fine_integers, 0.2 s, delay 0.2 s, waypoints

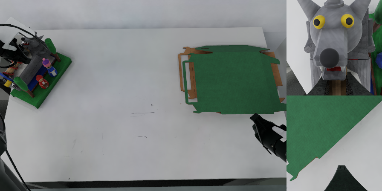R 220 -303 178, 63 9 -77, -53 -68 -51, 0. L 490 412 138, 44 -11 -89, -52 -84 -15, 18. Camera 4 -3 850, 42 1 -91, 0 -100 -1
21953,-30300,17754,-24652,10314,-8243,0,49029,41164,13792,-29047,8766,-7336,1824

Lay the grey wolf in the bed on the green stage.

22699,-29821,17306,-24444,10319,-7949,0,49035,40646,13991,-29292,8676,-7537,0
